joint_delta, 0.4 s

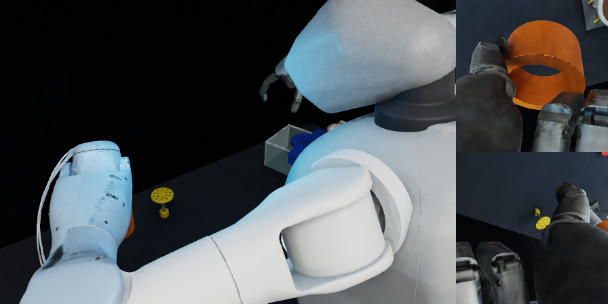R joints 135 -65 -30 109 -60 36 -27, 449 -224 300, -11 16 -98, -98 15 13, 95, tips -67 -39 198, -70 -150 199, -27 -76 98, -7 -80 92, 11 -87 83. L joints 71 -72 22 105 -100 37 -17, 474 293 187, -2 0 -100, 100 9 -2, 83, tips -60 51 199, -63 151 198, -22 76 100, -3 78 94, 16 85 83. Camera -194 547 797, 63 -56 -55, -66 -75 0

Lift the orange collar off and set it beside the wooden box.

L514722328524380438505484t500500500
